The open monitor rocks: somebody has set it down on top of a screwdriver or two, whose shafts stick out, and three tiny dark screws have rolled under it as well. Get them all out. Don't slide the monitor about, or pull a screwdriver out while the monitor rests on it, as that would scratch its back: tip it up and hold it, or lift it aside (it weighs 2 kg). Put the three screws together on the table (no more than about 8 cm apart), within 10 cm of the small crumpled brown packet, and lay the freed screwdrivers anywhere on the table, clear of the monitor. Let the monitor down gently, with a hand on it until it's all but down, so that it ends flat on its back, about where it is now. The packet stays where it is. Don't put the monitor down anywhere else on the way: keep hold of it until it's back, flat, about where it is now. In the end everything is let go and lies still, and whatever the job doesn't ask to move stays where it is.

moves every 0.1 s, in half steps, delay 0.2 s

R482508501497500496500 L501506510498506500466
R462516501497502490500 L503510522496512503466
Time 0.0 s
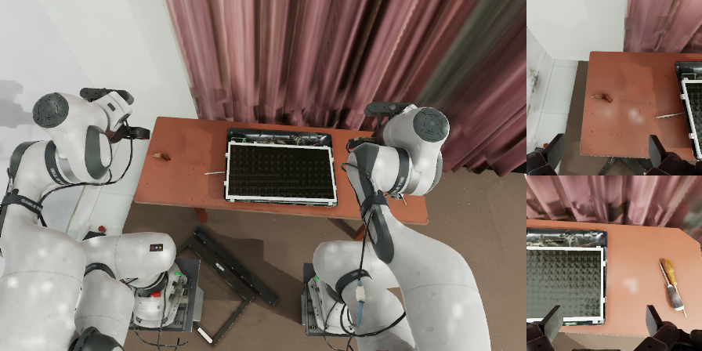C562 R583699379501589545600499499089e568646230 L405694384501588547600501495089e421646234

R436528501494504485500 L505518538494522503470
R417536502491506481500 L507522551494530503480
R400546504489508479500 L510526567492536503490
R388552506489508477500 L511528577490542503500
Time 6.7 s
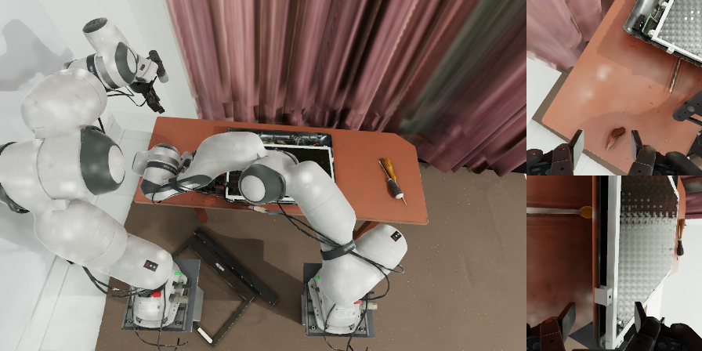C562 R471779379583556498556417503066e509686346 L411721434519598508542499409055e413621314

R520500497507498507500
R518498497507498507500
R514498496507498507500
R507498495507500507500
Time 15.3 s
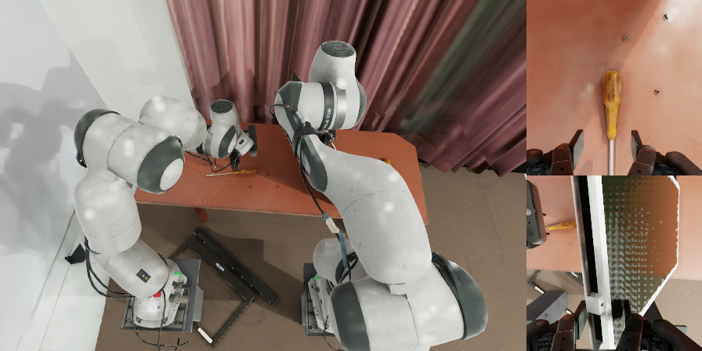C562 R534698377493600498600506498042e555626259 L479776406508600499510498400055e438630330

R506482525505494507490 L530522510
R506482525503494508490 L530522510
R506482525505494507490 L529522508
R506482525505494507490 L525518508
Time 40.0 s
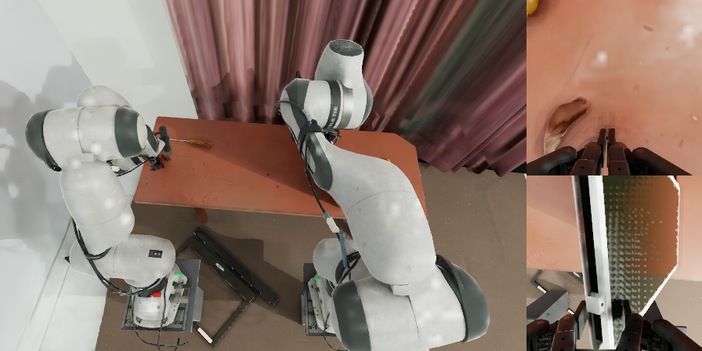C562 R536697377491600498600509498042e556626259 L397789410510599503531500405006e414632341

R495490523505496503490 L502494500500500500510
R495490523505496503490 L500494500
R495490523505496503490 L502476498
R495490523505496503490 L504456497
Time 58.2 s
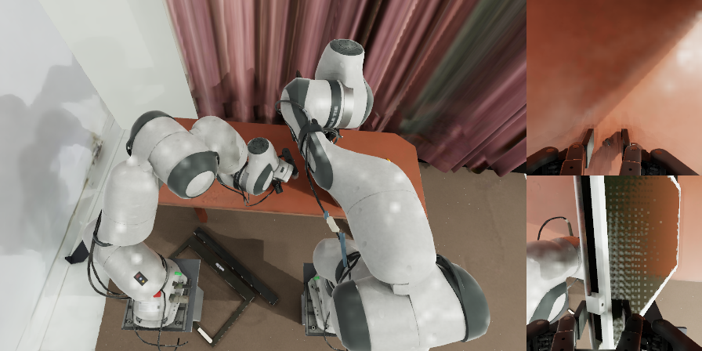C562 R536697377491600498600509499042e556626259 L521791391524597508532500405033e455641336

R495490521 L501506496500502500470
R495490521 L499506496498502500480
R495490521 L497508496498502500490
R495490521 L497506496498502500495
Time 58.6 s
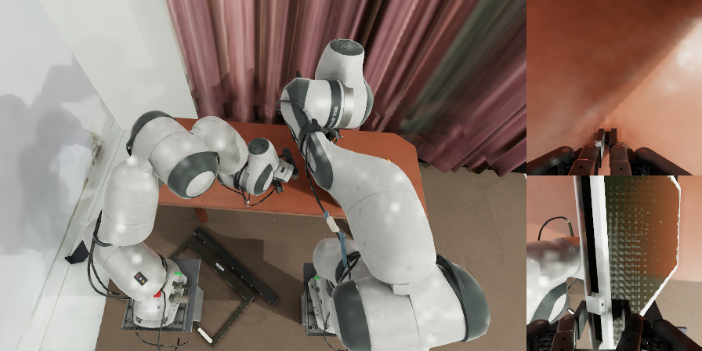C562 R536697377491600498600509499042e556626259 L522791391524597508532500405010e455641336

R495490521 L497506496498502500495
R495490521 L497506496498502500495
R495490521 L497506496
R495490521 L497506496
R495490521 L497506496
R495490521 L497506496
R495490521 L497506496
R495490521 L497506496
R495490521 L497506496
R495490521 L497506496
R495490521 L497506496
R495490521 L497506496
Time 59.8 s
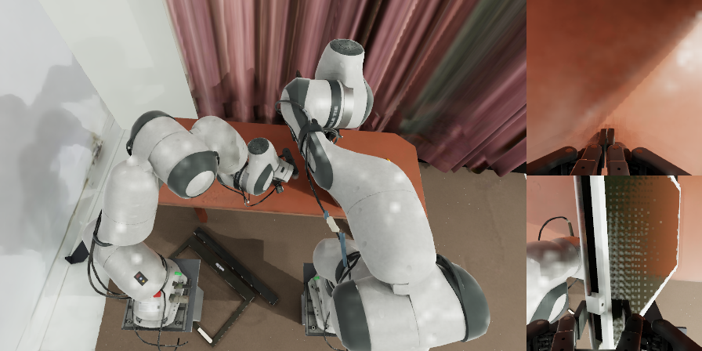C562 R536697377491600498600509499042e556626259 L522791391524597508531500405005e455641336

R495490521 L497506496
R495490521 L497486496
R495490521 L497466496
R495492521 L490440499
R495490521 L480412501
R495492521 L441410508
R495490521 L399418512501500504495
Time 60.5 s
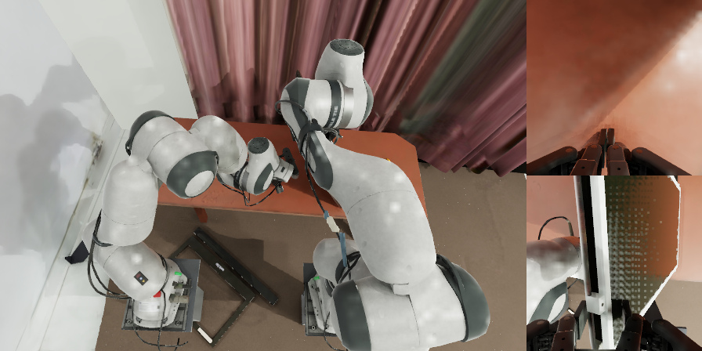C562 R536697377491600498600509499042e556626259 L522790391524597507531499405005e454640336

R495492521 L356440512499500506495
R495492521 L332456514499500508495
R495492521 L326466513497500507495
R495492521 L328468510497500507495
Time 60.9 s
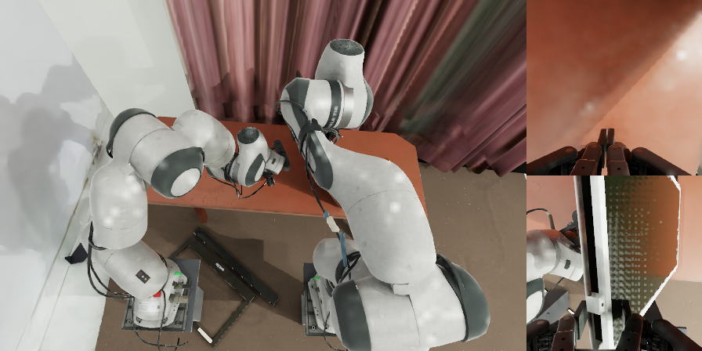C562 R536697377491600498600509499042e556626259 L510783395523597507531500405005e447635333

R495492521 L333468508
R495490521 L337466507499500504495
R495492521 L341466506
R495492521 L341466506498498502495
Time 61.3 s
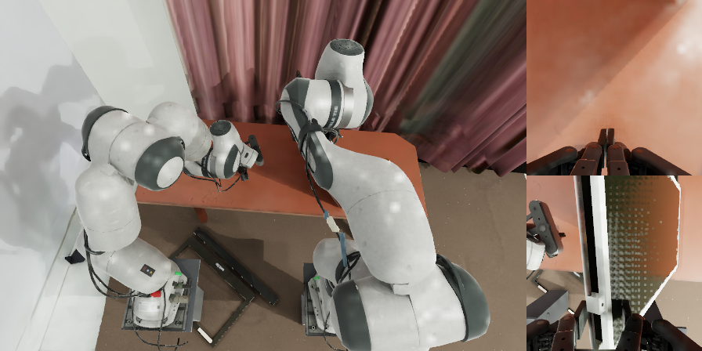C562 R536697377491600498600509499042e556626259 L484783399518598506531500405005e437631333

R495492521 L344466508498498502495
R495492521 L344466510498498502495
R495492521 L346468510498500502495
R495492521 L348470512499500504495
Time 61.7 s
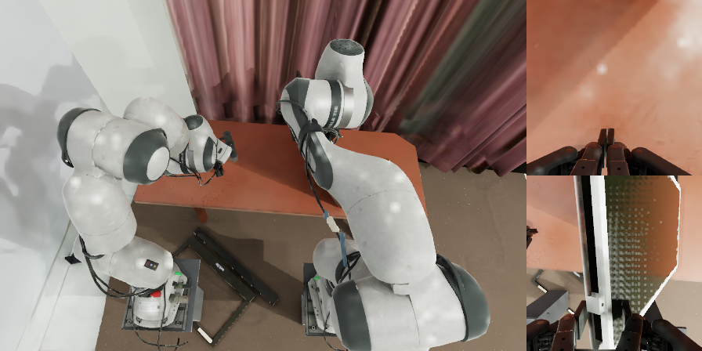C562 R536697377491600498600509499042e556626259 L462783402515599505531500405005e430629332

R495492521 L348472512
R495492521 L348472512499502504495
R495492521 L354480513
R495492521 L363486516499502504495
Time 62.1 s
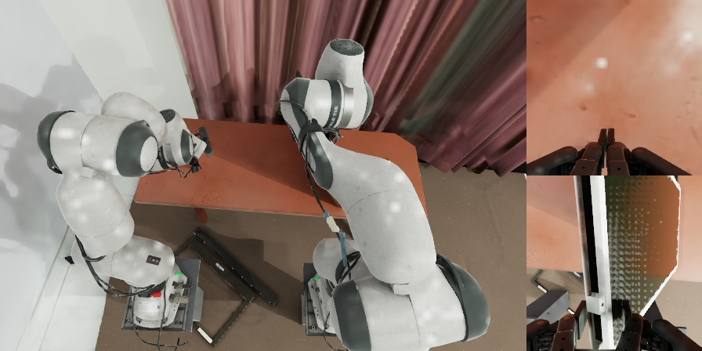C562 R536697377491600498600509499042e556626259 L438783406512599504532500405005e423628332

R495492521 L385498516
R495492521 L402512518
R495492521 L426524517
R495492521 L440530517
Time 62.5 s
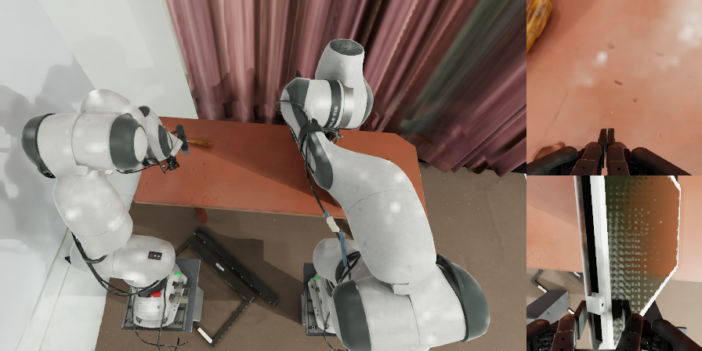C562 R536697377491600498600509499042e556626259 L413783408510599503532500405005e417628334

R495492521 L458526518e476520532
R495492521 L470518518e479516523
R495492521 L486506518
R495492521 L494496517
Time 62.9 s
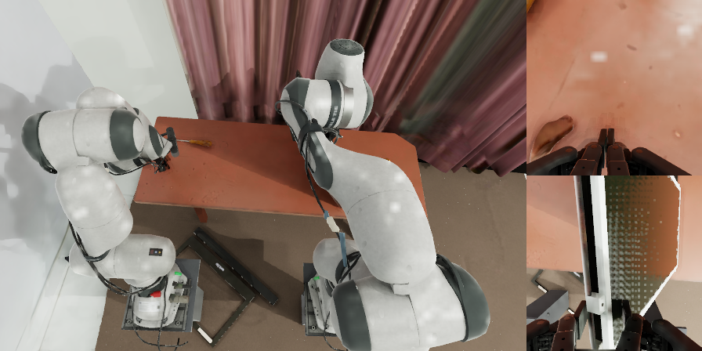C562 R536697377491600498600509499042e556626259 L403788408509600501531498405005e414631339

R495492521 L500490516
R495492521 L504486514
R495492521 L501488510
R495492521 L501490504
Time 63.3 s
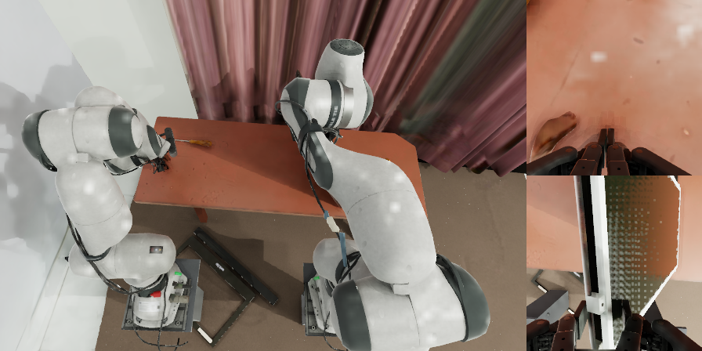C562 R536697377491600498600509499042e556626259 L402790409510600501531498405005e412632341

R495492521 L500490502
R495492521 L500492500
R495492521 L500492500
R495492521 L500492500
R495492521 L500492500
R495492521 L500492500
R495492521 L500492500
R495492521 L500492498
R495492521 L502492498
R495492521 L502492498
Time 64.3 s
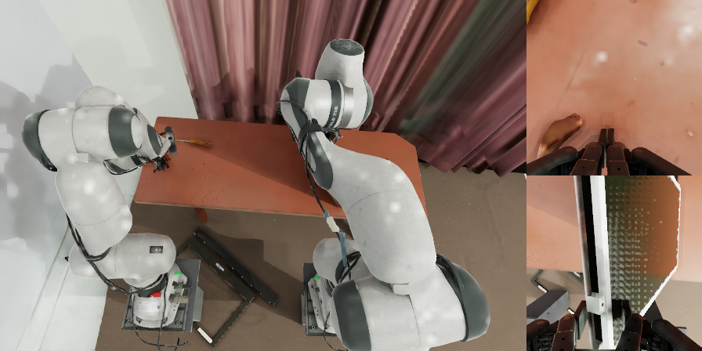C562 R536697377491600498600509499042e556626259 L402789411509600502531499405005e412632341

R495492521 L504494497
R495492521 L504494497
R495492521 L503494495
R483498521504496497490 L501494496500500500514
R471504520503496493490 L501494496500500500512
R452514521505496489490 L501492496500500500511
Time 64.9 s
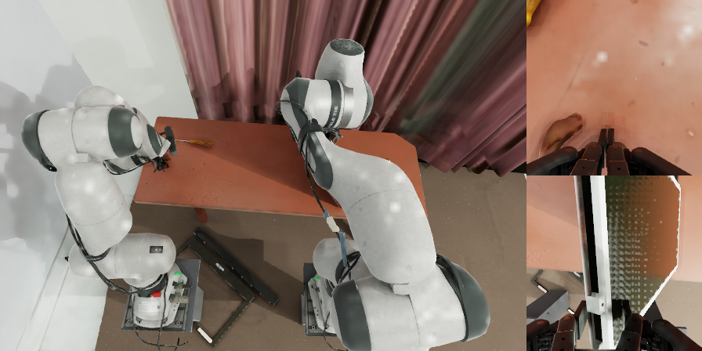C562 R536697377491600498600509499042e556626259 L402789411509600502531499405005e412632341

R438522521504498483490 L501492496
R426532521505500479490 L501468496
R422536521505500475490 L501442496
R426536521505502475490 L498416500500500498537
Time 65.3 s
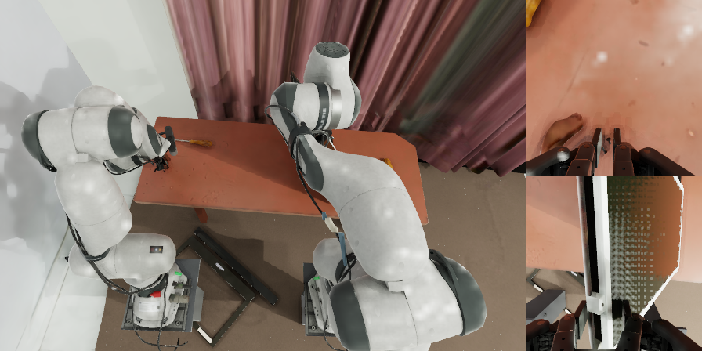C562 R532699377494600498600506501041e555626260 L402789411509600503531499405017e412632341

R432534520505502475490 L496400501498500498537
R436532519503502477490 L494392501496498501533
R440534519503502477490 L491392505494498501524
R440534519503502477490 L490396512494496503515
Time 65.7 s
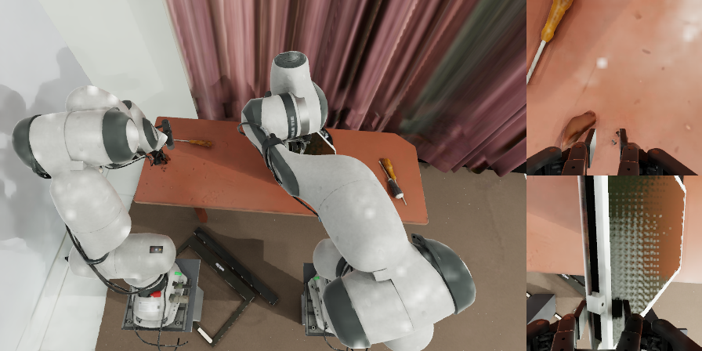C562 R520706377506600498600494502041e552625265 L401779414511599505530502405034e412628334

R440536519505502475490 L486400518494496503506
R454524519503502481490 L490424514494496503500
R454528519503502479490 L488428514492496503500
R452530519505502479490 L486426516492496503500
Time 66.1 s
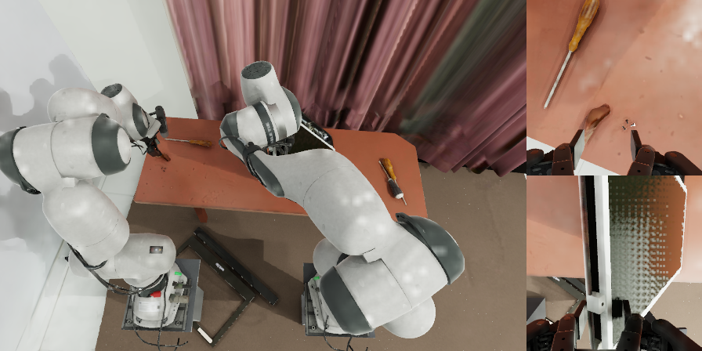C562 R512712377515599498599485502041e551623271 L400766417511599506529502404054e412624325

R446538518505502475490 L483418523492496503500
R456528518505502479490 L484430516492496503500
R456532518505502479490 L484426516492494503500
R454534521505502477490 L482424517493494505500
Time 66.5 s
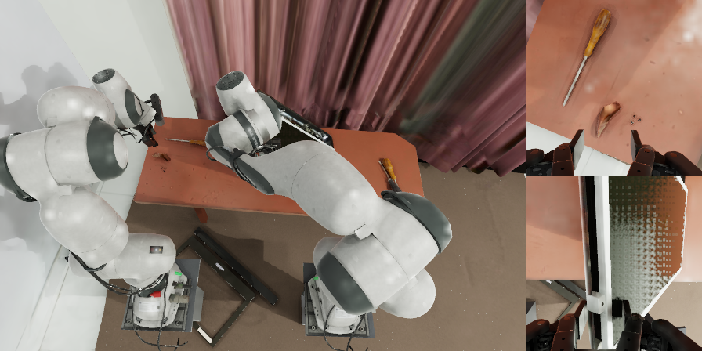C562 R504720377525597498597475502041e549622281 L398753422512599506529502404054e412623321

R448542520505502475490 L479416521493494505500
R458532520505502479490 L480432515493496505500
R458536520503502477490 L478428517493496505500
R456540520503504475490 L476426518491494505500
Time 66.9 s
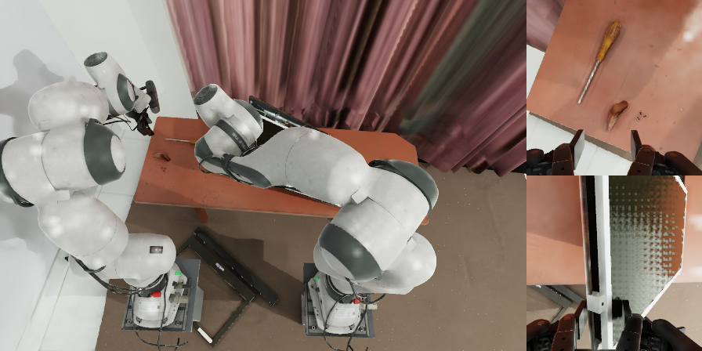C562 R497728377534594500594466502041e550621296 L396742427512599506529502404054e411622319

R452548521502504473490 L475420520491494505500
R450558519502504469490 L475424520493494505500
R448564520503504467490 L474434516493494505500
R450562519504502469490 L475446510491494505500
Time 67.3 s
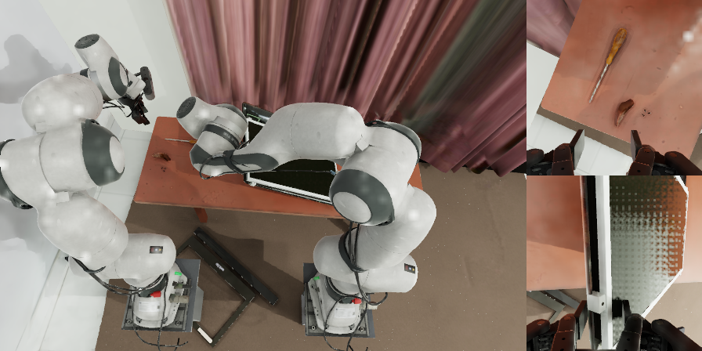C562 R491737377543590499590457502041e554625320 L395731431512599506529502404054e411622318

R452564519505502467490 L480468501491494505500
R456562518505502465490 L481484497491494507500
R462548520507502467490 L485496492491494507500
R467550521507500467490e399592541 L484502490491494507500
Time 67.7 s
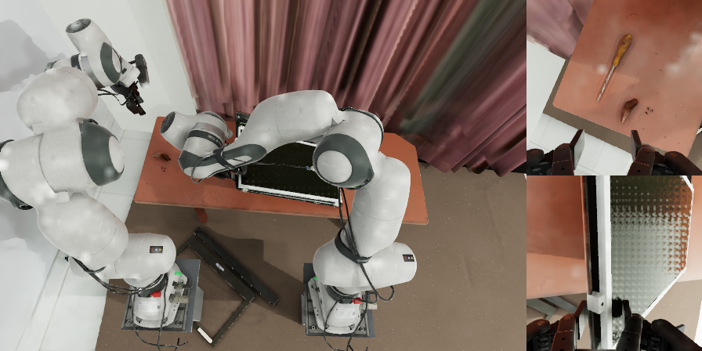C562 R484750377553585498585447503041e547638340 L393723434513599506528502404054e411622318

R467550521509500464490e395596527 L486502490491494505500
R475534522510498468490 L486502490491494505500
R475536522511498466490 L487502492491494505500
R475538522511498466490 L487502492493494505500
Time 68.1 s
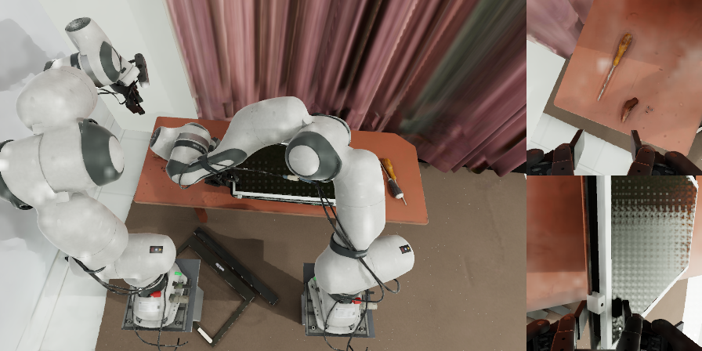C562 R480762377562578496578438503041e536650348 L393723434512599506528502404054e411622318

R477538521511498464490 L487502492493494505500
R479538521511496464490 L487502492493494505500
R483518521510496470490 L487502492493494505500
R485510520510496474490 L487502492493494505500
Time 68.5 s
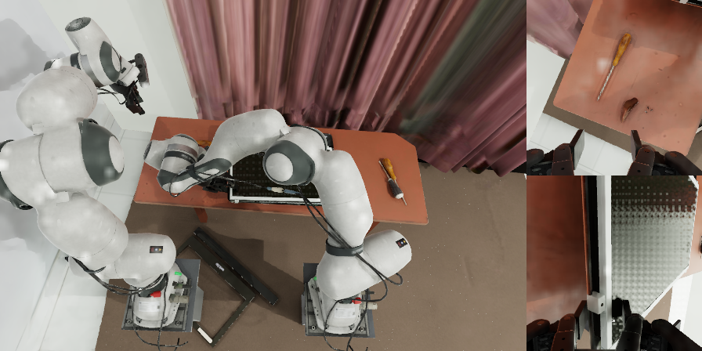C562 R476775377572569496569428503041e523666351 L393723434512599506528502404054e411622318

R487500520511496476490 L489502493493494505500
R489492520509496479490 L493502497495496505500
R489488520509496480490
R490482518509494480490 L501504504
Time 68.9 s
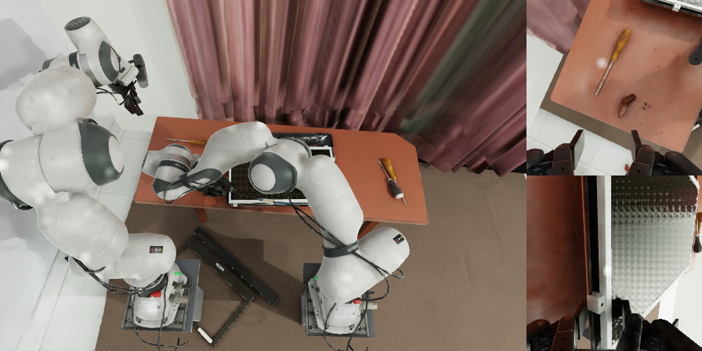C562 R475784377578562496562422502041e515678350 L392723433511599504530500405054e411622318

R490478516510494482490 L503504504
R492474515508494485490 L503504504
R492480515508494485490 L503502504
R492486515510492484490e463526469 L504502501
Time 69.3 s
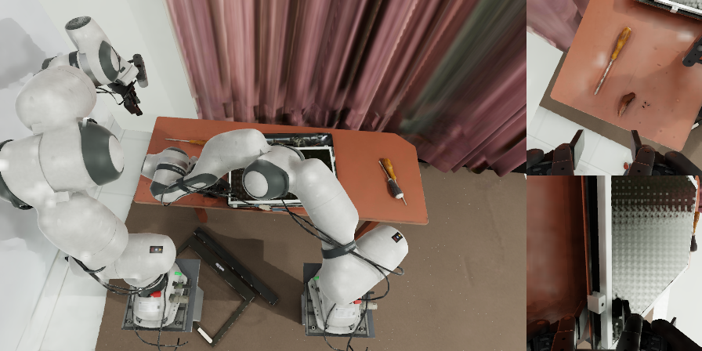C562 R474787377581559495559419502041e512684349 L391723433510599503531500405054e411622318

R492486515510492486490e465524469 L504502501
R492490515508492487490 L504502501
R492492515508494489490 L504502501
R492492515507494491490 L504502501
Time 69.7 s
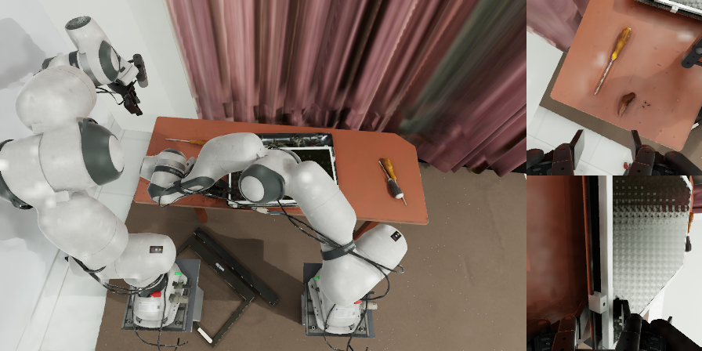C562 R474787378583556496556417502039e509686347 L391723433510599503531500405054e411622318

R492492515507494493490 L502502502
R492492515507494495490
R494492515507494495490
R494492515507494495490
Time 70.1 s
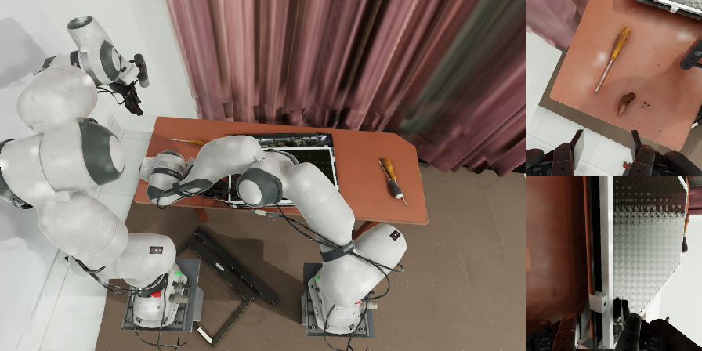C562 R474786378584554497554416502039e508687346 L392723433510599503531500405054e411622318

R494492515507494495490
R494492515507494495490
R494492515507494495490
R494492515507494495490
R494492515507494495490
R494492515507494495490
R494492515507494495490
R494492515507494495490
R492492513507494495514
R492492513507494495507
R490492514507494495507
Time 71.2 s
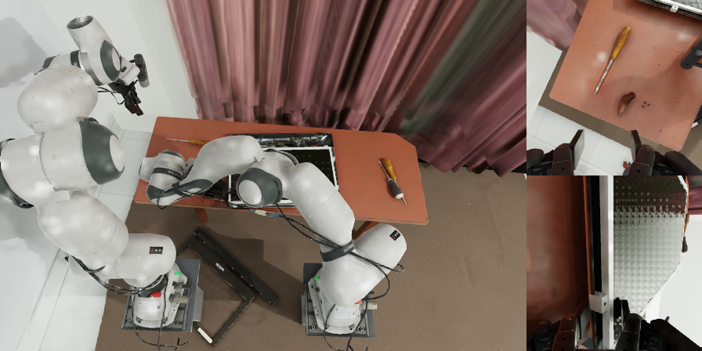C562 R474786378584554497554416502039e508688346 L392723433510600503531500405054e411622318

R485492510505494495500
R476494501505494495500
R469492496505494495500
R463492493505494495500
